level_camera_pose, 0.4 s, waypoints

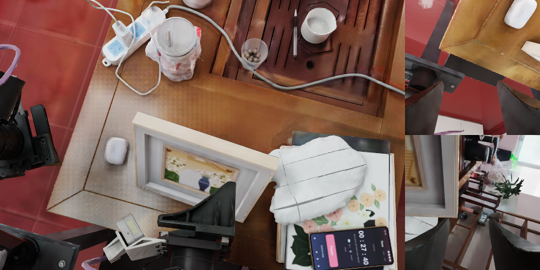R 32 540 13, 11 36 93, 3 -93 36, 48. L -298 645 74, 0 99 13, 96 -3 27, 66. Camera 833, 0 98 19, 100 0 0
R508635253511536593503407536048 L426661269500599513596497527066

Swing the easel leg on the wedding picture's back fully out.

R508637253511537592500407537048 L426661269500599513596497526066
